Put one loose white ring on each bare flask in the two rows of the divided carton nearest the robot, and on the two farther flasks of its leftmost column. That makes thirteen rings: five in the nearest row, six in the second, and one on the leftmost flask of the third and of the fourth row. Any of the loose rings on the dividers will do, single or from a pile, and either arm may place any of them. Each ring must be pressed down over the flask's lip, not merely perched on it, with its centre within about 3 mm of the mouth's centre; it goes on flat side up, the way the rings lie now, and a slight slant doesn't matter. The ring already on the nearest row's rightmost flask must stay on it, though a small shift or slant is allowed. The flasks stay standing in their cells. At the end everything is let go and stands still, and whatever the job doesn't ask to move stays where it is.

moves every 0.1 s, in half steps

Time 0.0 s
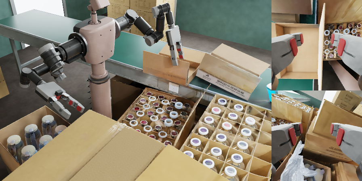C535 R410744553577535447455471415105e353729659 L579745711526595484447501416105e539703739

L508474494
L512446485
L515436483
L515438483
L492460467508512490500
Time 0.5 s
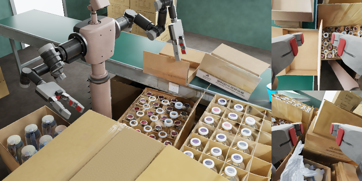C535 R410744553577535447455471415104e353729659 L582732708528595485446503416106e540691738

L471480450517522482500
L455500434521536481500e474504457
L448512427523548480500e474512462
L444530432522554485500
L443542437520558491500
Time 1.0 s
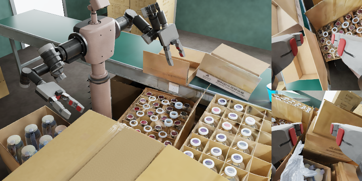C535 R410744553577535447455471415104e353729659 L571735692539592490421528445106e535694729

L442554443518560495500
L440564447516560499500
L437578453514558503500
L434586456515558504500
L431594462514552507494
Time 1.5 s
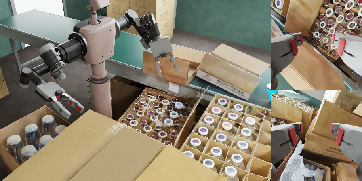C535 R410744553577535447455471415104e353729659 L555755678531594484405532499102e532706729

L430598468513544508494
L431598477510534508496
L427598482508526509495
L423598489508512509496
L422596492506500508495
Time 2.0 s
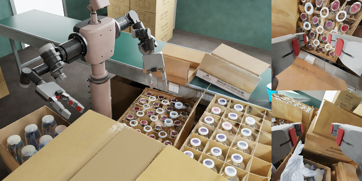C535 R410744553577535447455471415104e353729659 L537781673521597486406524522088e527720731

L421598498504482509496e431572491
L423598504503466512495e416574489
L424590505501456516496
L438582508501446516494
L457568507503454519496
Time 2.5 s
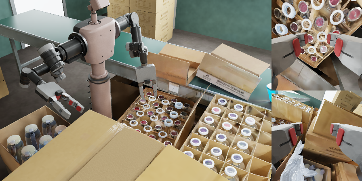C535 R410744553577535447455471415104e353729659 L521805674514599495402513484074e511734731

L472554505502464521500
L484538501500474517500
L490530500498482516500e493508504
L493522497500492510500
L493518497
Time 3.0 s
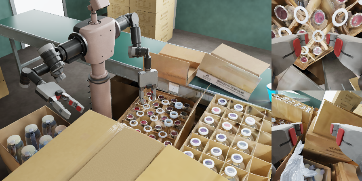C535 R410744553577535447455471415104e353729659 L520814675503600497406502465072e509737732

L493510497
L493502497
L492498496
L493498497
L493498497
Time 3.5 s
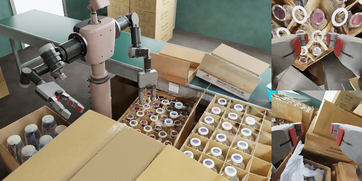C535 R410744553577535447455471415104e353729659 L519815675502600497406501466074e509737732

L495498496
L496500498
L496500498
hold
hold
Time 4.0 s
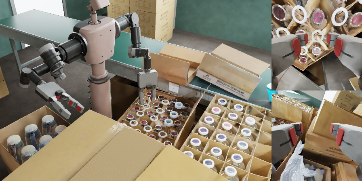C535 R410744553577535447455471415104e353729659 L519815675502600497406501466075e509737732

hold
hold
hold
hold
hold
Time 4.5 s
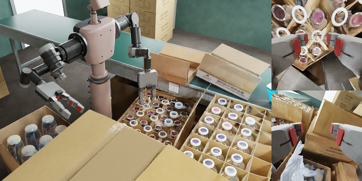C535 R410744553577535447455471415104e353729659 L519815675502600497406501466074e509737732

hold
hold
hold
hold
L497518502
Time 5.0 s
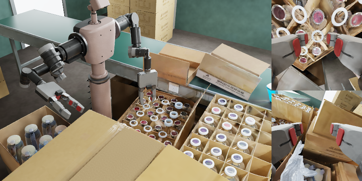C535 R410744553577535447455471415104e353729659 L518816674502600496406501466073e509737733

L495536503
L495540503
L499538503
L501532502
L499526503
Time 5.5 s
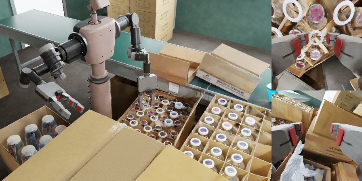C535 R410744553577535447455471415104e353729659 L517825674502600496406500466073e508740735

L499518503
L500512500e485508503
L500508500499500498482e486506500
L497502499500498500481
hold
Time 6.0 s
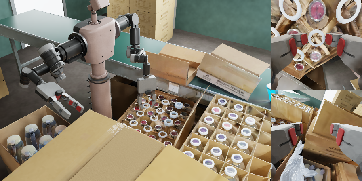C535 R410744553577535447455471415104e353729659 L518828675502600497406501466053e506741736

L500500500500500500506
L500498500
L500496500
L500488500
L500480500
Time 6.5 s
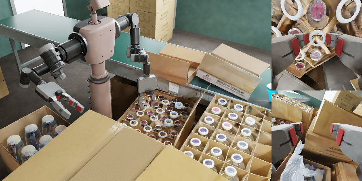C535 R410744553577535447455471415104e353729659 L518826675502600497406501466055e506741735

L500472500
L500466500
L481462486500504500500
L460458476500510500500
L438472465498512501500
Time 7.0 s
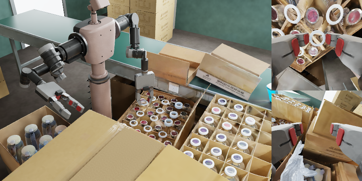C535 R410744553577535447455471415104e353729659 L512817672502600497405501470055e504738731

L422486456497514499500
L435500469500512500500
L451512478500508500500
L476516492
L492516503
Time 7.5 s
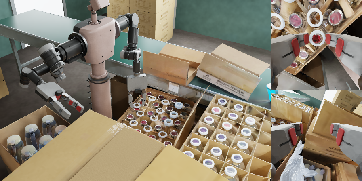C535 R410744553577535447455471415104e353729659 L499818665502600496403501478055e498737726

L499508503
hold
hold
hold
L501508504
L500514507
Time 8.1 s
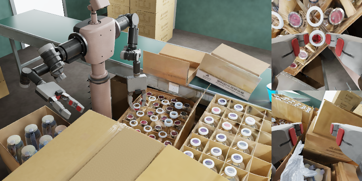C535 R410744553577535447455471415104e353729659 L499820666502600496403501477055e498738727

L500516510
L500516507
L500516507
L501516509
L502516506
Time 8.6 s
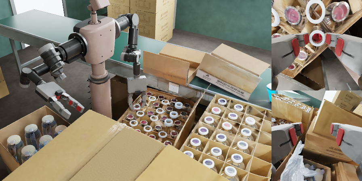C535 R410744553577535447455471415104e353729659 L499824668502600496403501477055e498740730

L501516504e485508506
L499516503e483508504
L497516502
L501512502
L501510502
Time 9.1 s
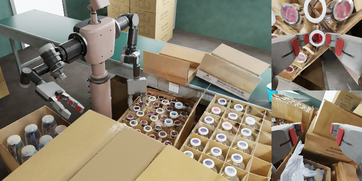C535 R410744553577535447455471415104e353729659 L499828668502600495403501477055e496741731

L500508500
L500508500
hold
Le489502498
Le489502498
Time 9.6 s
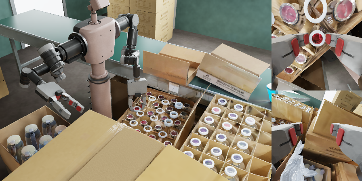C535 R410744553577535447455471415104e353729659 L499829668502600495403501478055e495742731

hold
hold
hold
R507504510501494494500 L500498500
R512506518500488490500 L500496500
R522510529503478486500 L500496500500500500519
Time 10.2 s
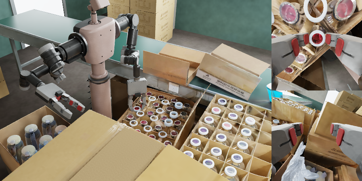C535 R411745555581532451458473413105e352730657 L499829668502600496403501477055e495742731

R529514539505472479500e475534452 L500498500500500500519
R535520549508464476500e471540440 L500490500
R541524557508460473500 L500480500
R544530562512456478500 L500470500
R547536562515452483500 L500462500
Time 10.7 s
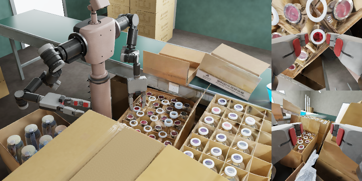C535 R423752571599513489491488401106e342739638 L499824669502600496403501478071e495741730

R549546561512452497500 L512452499500502500512
R549554558513454508500 L523446499498502501511
R552558549510460525500 L548440499496490498511
R553562539504466538500 L570434503495478496510
R553562532495474542491 L587442504493470497511
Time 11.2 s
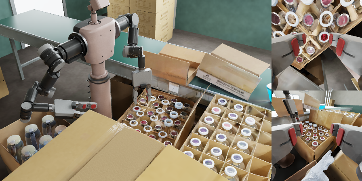C535 R435767584593528525526501404106e336743616 L509810670503600495404502471091e499737727

R556560525490478546491 L600452502492464496508e557480505
R559560523485482546495 L608464506494460494511e564478510
R561560519480486545495 L614470508494460494509
R568562522480490545496 L613480506495458496500
R573564518474490544495 L614486508495456496500
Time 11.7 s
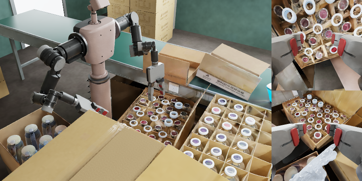C535 R454787591562572529538505408083e348744587 L540801671510599491425502434106e513731729

R576560519474490540500 L612492509496456498500e554468512
R578558519473492535496 L612498509498456497500e556460511
R579562521476496533490 L616506511499458496500
R581560520479500529495 L612512509498460497500
R568554522485506525496 L598522509499464498500
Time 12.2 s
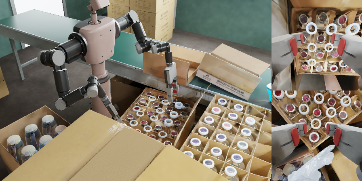C535 R472804595536592514540499408078e388741570 L568802673517598493454502411106e524721730

R553548522492508520495e599470515 L580530508499470498500
R532540515497512514500e558472500 L555530506499478498500
R516528506500512510500 L532530505500484500500
R506522501502508506500 L514524503500492500500
R501520502 L504516502
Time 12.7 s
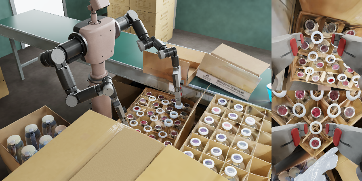C535 R480814598525596509531501405072e403737573 L582810675518598496472501404106e528713728

R500510500e495488479 L500508500
Re499486477
R499500496
hold
hold
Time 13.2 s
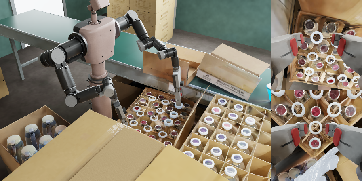C535 R480815598525596509530501405072e402736571 L582811674518598495472501404106e527713728

hold
hold
R501506504499498498500 L499514503500500500474
R502512511 L499528503500500500474
R500524507 L499534503
R500532500e497488481 L501536502
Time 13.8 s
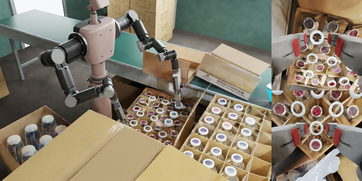C535 R480819600526596509531501405072e402737572 L582817675518598495472501404081e527714728

R499528498e499480474 L499532503
R497522495 L498526501
R499516498 L500520500
R498512501 L499512503
R500506500500500500483e505482482 L501506502500500500478
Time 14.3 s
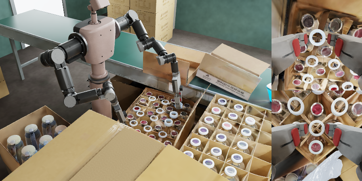C535 R480823600526596509531501405066e401735569 L582822675518598495472501404071e526714727

R500502500500500500483e507478478 L502502499500500500479e506492498
R499502496
hold
R500498500
R500496500
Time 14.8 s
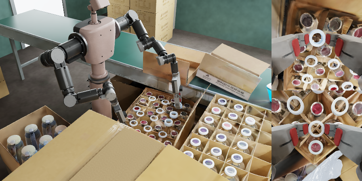C535 R480824600525596509531500405055e402732566 L581823674518598495471501404058e527713727

R500486500 L502496503
R500478500e509478484 L503494505
R502472499e512474482 L502488503
R499468498 L500480500
R499478506 L500474500
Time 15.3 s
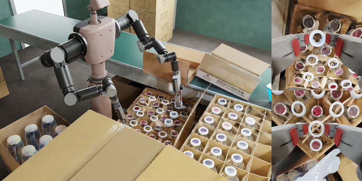C535 R480817600525596509531500405055e403729564 L582819675518598496472501404058e527715729

R498488511 L500468500
R493492519500496500500 L472478505501488502500
R491496523 L442490508501478502500
R491498526500496500500 L414498512501464504500e472556512
R490498528 L397498516501450504500e462552504
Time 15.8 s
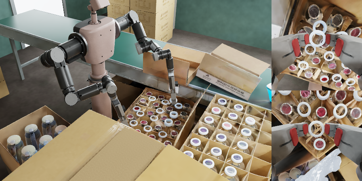C535 R478816605525596509534500406055e404729564 L569814679517599501496502400058e522723730

R492498527500498500500 L394500521502446503500
R492498527500496500500 L391502521501442504500
R490500528 L383504524499448503500
R490500528500496500500 L378504530500456500500
R490500528 L377508535500478500500e438556523
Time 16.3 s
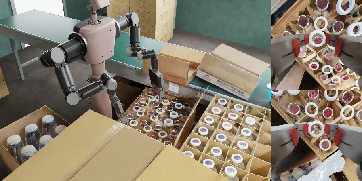C535 R476815612525596510536500407055e406730567 L538814686514599508542502409058e504736729

R490502528500496500500 L377510535500498500500e444556535
R491504526 L394510536501504497500
R493504522501498502500 L403512532499502496500
R495504518 L427514525
R496506512500498500500e497514514 L447518519
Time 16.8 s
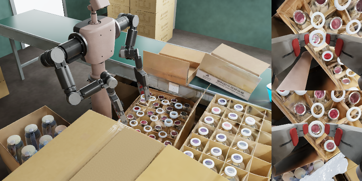C535 R474816618524596510539500408055e407732569 L514818694516598508543501409058e490747737

R499510506e493516512 L473518511
R501514504 L489516502
R500508500 L497508499
hold
hold
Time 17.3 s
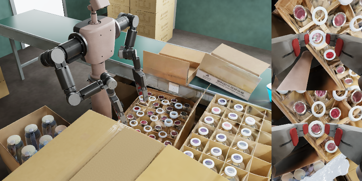C535 R474818619524596511539500408055e406734571 L511820694516598508542500409058e488748738

hold
L503498512491502501500
L510496525481502503500
L505506518489500502500
L499512506
L499506498e481502501
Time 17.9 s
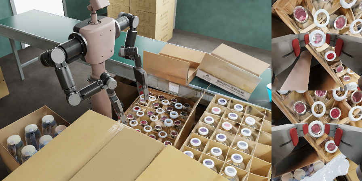C535 R474818619524596511539500408055e406734571 L513821698515599500542494409058e489752747

Le483502500
hold
hold
hold
R501508502 L497506499
R501514502 L496512498
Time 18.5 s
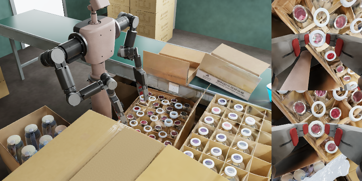C535 R474819619524596511539500408055e406734571 L513821697515599500542494409058e487752747

R499516503 L493514497
R499516503 L493512497
R501516502 L496512498e478502503
R501518502 L496514498e475502502
R499518503 L494514499
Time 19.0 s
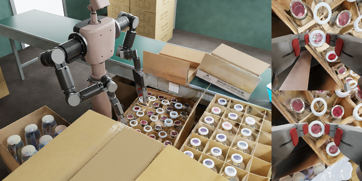C535 R474824619524596511539500408055e404736572 L511825697515599500542494409058e483753748

R499516503 L497514499
R500514500 L500512500
R499514498 L500510500
R500512500 L500510500
R498512501 L500510500e483502504
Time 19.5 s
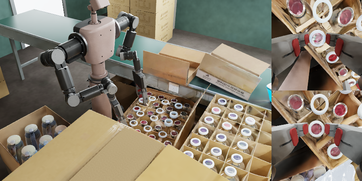C535 R474827619524596511539500408055e404737573 L511828696515599500542493409058e483753749

R498510501 L500508500e482500502
R500506500 L497506499
R499504498
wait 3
R498498501 L498498501
R498496501 L498496501
